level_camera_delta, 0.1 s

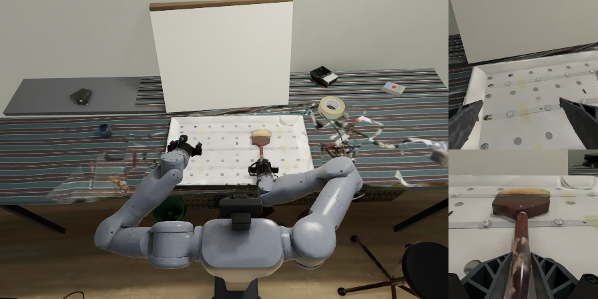R 160 1108 642, 5 43 90, 100 0 -5, 17. L -176 925 624, 9 56 82, 99 3 -13, 78. Camera 1131, -2 84 54, 100 3 0

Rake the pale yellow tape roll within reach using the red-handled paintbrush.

R503489501500500497483
